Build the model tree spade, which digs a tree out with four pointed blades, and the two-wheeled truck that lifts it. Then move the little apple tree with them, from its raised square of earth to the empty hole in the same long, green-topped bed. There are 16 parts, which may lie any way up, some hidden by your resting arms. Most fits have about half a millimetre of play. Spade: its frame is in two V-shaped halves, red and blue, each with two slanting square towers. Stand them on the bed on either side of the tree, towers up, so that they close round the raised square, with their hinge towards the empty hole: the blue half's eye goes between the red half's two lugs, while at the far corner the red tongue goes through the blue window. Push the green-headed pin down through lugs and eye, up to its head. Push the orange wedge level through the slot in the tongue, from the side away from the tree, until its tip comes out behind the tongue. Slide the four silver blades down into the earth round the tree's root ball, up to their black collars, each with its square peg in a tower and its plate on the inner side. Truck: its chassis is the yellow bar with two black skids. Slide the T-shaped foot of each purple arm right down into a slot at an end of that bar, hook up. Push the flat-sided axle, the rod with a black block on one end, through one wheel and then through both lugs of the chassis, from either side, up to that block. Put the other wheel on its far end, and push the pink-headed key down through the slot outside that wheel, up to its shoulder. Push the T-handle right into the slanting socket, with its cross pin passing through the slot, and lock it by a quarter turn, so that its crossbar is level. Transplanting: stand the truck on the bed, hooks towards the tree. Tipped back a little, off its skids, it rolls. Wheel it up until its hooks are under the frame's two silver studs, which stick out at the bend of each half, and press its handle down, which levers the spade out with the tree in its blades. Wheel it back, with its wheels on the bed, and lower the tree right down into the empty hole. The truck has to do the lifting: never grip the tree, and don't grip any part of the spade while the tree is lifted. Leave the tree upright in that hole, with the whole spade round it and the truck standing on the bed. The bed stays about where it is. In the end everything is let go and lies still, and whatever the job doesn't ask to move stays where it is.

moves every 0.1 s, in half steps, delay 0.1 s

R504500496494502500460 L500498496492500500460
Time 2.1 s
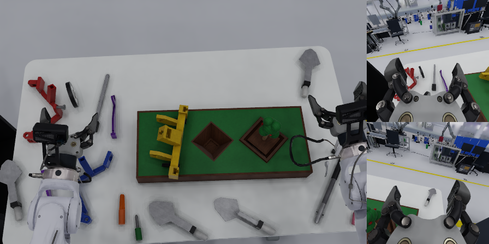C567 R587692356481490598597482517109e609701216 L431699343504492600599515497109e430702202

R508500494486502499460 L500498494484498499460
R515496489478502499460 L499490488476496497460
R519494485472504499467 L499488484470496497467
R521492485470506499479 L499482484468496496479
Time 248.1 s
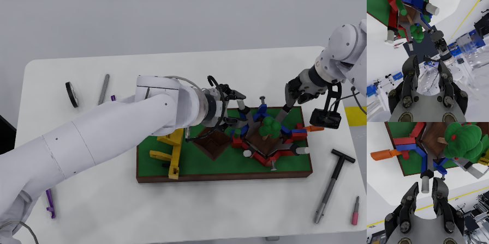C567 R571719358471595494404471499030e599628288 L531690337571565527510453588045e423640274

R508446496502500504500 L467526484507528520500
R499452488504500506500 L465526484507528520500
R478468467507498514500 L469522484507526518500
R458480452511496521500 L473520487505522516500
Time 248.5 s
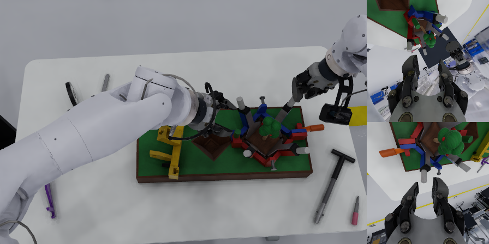C567 R571710356467595497405467498030e604621285 L524695333566574516535452580045e423637274

R458488450507496520500 L480516489503518512500
R456486452507496520500 L480514489503518512500e508468504
R452488450511496521500e540474468 L479516487505518514500e510458504
R451490446511494523500e538478468 L474516491507518516500
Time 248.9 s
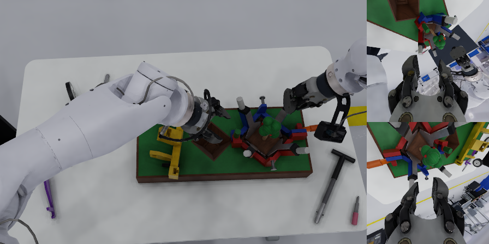C567 R563707346454589503411455493030e615615278 L520699330561579509550453573045e424634274

R455492444509496522500 L477518489505520514500
R455494444509498522500 L477518487505520514500
R453492442509496520500 L477518489505518514500e516460503
R453492442509496520500 L479516487503520514500e522452503
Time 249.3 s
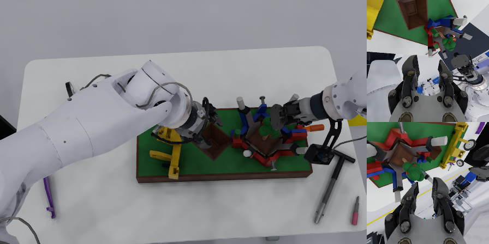C567 R553706336441580508420442487030e623613272 L515703327553584504565456562045e426629275

R451492444511496523500 L473518489505520518500
R453494444509496522500 L472518491505518516500
R453494444509496522500 L477516487505520514500
R453494442509496522500 L477518487505520514500e522466501
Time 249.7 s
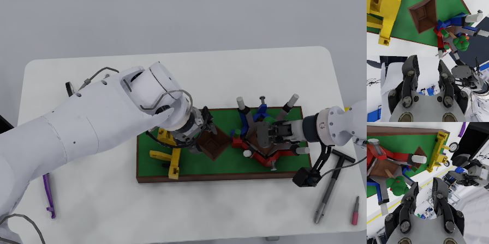C567 R543704325429569513430431479030e629615267 L510706325544590500578462550045e429622275

R455496442509496520500e512508491 L481516487505520512500e524462501
R459498446507496518500e506508494 L471520485507524518500
R460498448507496518500 L465524480507528520500
R475498469504498510500 L467526476505530520500
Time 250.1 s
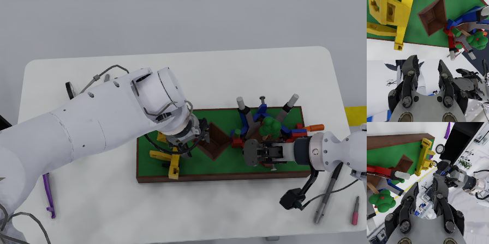C567 R534702314419556516442424472030e632617265 L505710322534594497589469534045e434617276

R493502486 L467526478507530520500
L469526479507530520500
L469526479507530522500
L467526478507530522500
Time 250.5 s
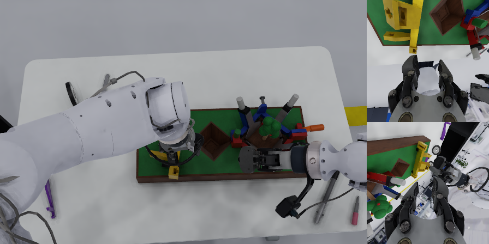C567 R532703312417554516444422471030e633618264 L499716318518598497598482512045e437614276

L467524478505530520500
L479514487503518512500
L486514489504512508500
L486518491504512508500
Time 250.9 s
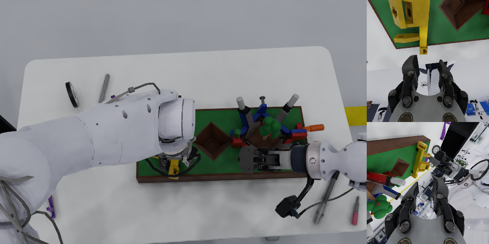C567 R532702312417554516444422472030e633618264 L494720315506600498600494495045e441611276

L486520489502512510500
L488514493502510506500
L494514494500506502500
L496516496
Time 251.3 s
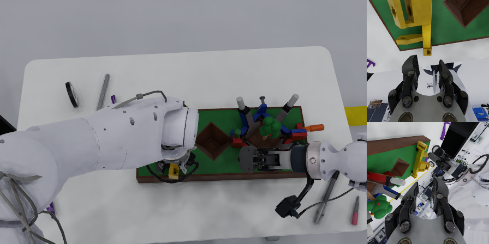C567 R532702312417554516444422472030e633618264 L492723314501600500599499487045e443611277

L498516498502502502500
L498514500
L498516498
L496512498
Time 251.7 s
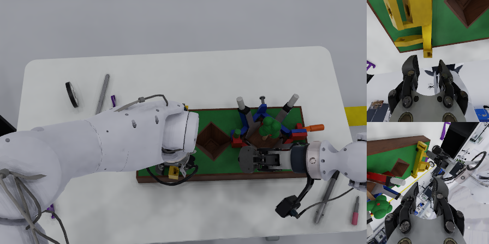C567 R532702312417554516444422472030e633618264 L491726313501600501599499486045e444612277

L498504500
hold
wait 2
L498506502
L498512500
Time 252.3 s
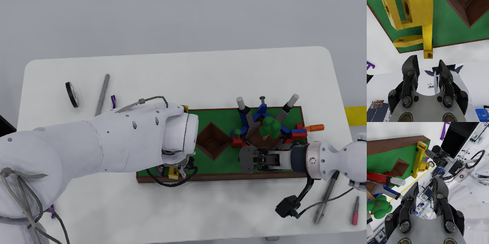C567 R532702312417554516444422472030e633618264 L491727313500600501599500486045e444613278

L500514498
L500514498
L500514500
L500512500
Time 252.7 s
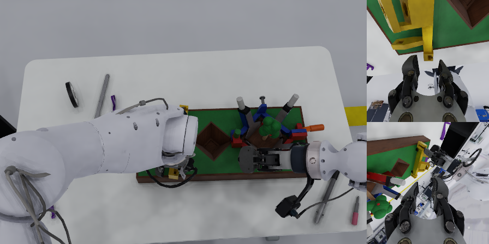C567 R532702312417554516444422472030e633618264 L491729313500600501599500486045e444615278

L500512500
L500514500
L500514498
L500514498
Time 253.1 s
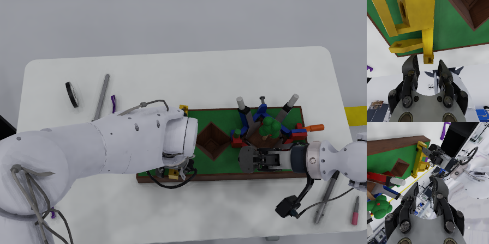C567 R532702312417554516444422472030e633618264 L491732313500600501599500486045e444617279

L500514500
L498512500
L500512498
L500514498
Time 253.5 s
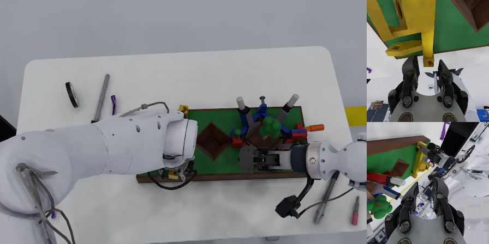C567 R532702312417554516444422472030e633618264 L491734313500600501599500486045e445618279

L500514498
L498514500
L500514500
L500512500
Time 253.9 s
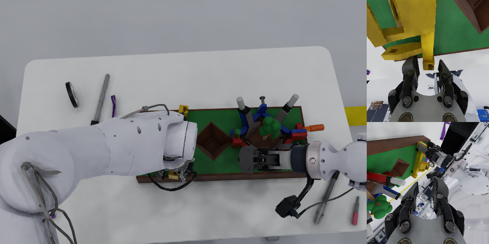C567 R532702312417554516444422472030e633618264 L491737313500600501599500486045e445620280

L500506500
hold
hold
hold
L500502498500500500460
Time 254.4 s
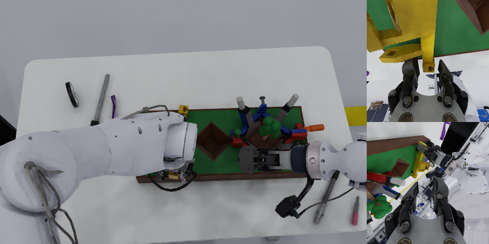C567 R532702312417554516444422472030e633618264 L491738313500600501599500486045e445621280

L500500498500500500460
L500500498500500500468
L500500498498500500474
L500500498498500500474
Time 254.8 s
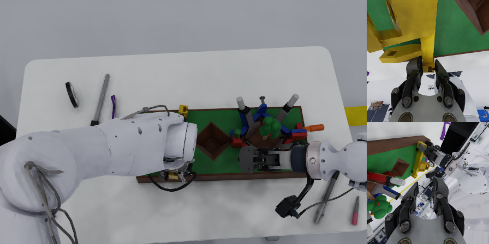C567 R532702312417554516444422472030e633618264 L491738313500600501599500486027e445621280

L500500498500500500474
hold
hold
hold
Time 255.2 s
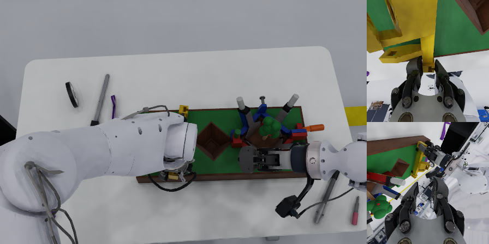C567 R532702312417554516444422472030e633618264 L491738313500600501599500486027e445621280

hold
L500490500
L502480502500496500490
L506478510502484500490
L509478520502476500490
L513486523502470500490
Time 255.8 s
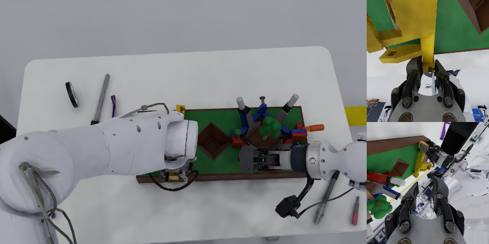C567 R532702312417554516444422472030e633618264 L491735313500600499600500493027e445620280

L513492527504464500490
L515496525502464498490
L515496525502464498490
L515494525504464500490
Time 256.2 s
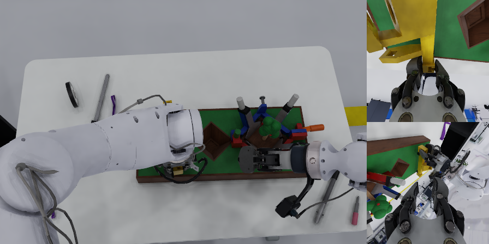C567 R532702312417554516444422472030e633618264 L494734316500600499598501519027e445623280

L515494523502464500490e516500503
L515494523502464498490e522494503
L507494528504464502490
L507494528504464502490
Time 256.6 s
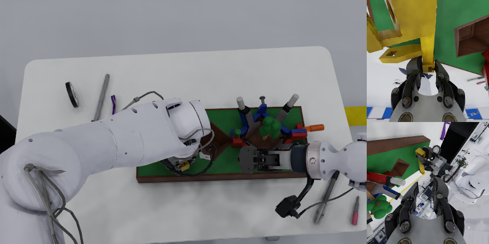C567 R532702312417554516444422472030e633618264 L497734318500600499589500545027e447625281

L515496525502464500490
L515496523502464500490e530490503
L513496523502464500490e538480502
L505492528504466504490
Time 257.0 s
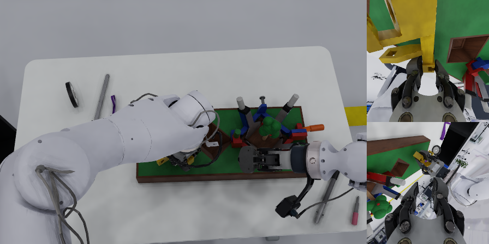C567 R532702312417554516444422472030e633618264 L500734321501600498574501568027e450627282

L502492532506464502490
L509494528504464500490
L507494524502464502490e536488500
L509494524504464502490e536490500
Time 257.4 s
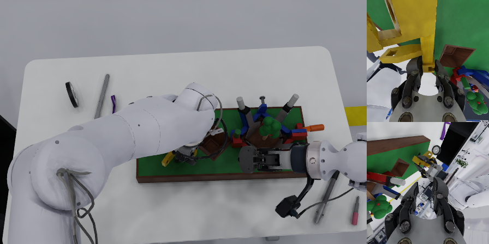C567 R532702312417554516444422472030e633618264 L503733325501600498552501585027e455625282

L505492528504466504490
L505494528504464502490
L509496526504464502490
L507496522502464502490e470560507
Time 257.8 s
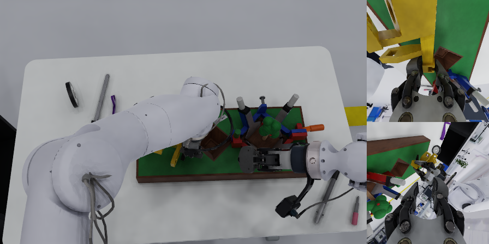C567 R532702312417554516444422472030e633618264 L505732328500600499528501596027e459626282

L513494523502464500490e452588506
L521502515498466494490
L523508511498472494490
L510506510500482498490
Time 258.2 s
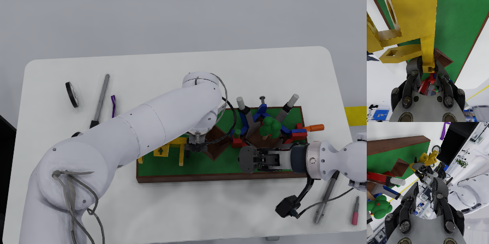C567 R532702312417554516444422472030e633618264 L507733332499600500504500600027e455638283

L504508504500492500490
L500510506e494536496
L500512504e492544496
L504514500500496496490
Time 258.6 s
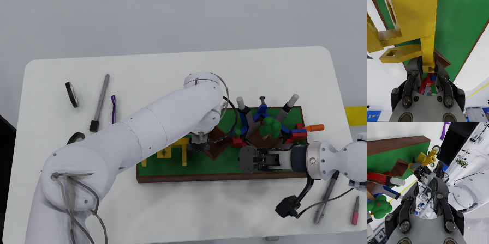C567 R532702312417554516444422472030e633618264 L508735333499600500499500600027e455644282

L500510504
L496504504
L496498506e498514498
L498498504e498514498
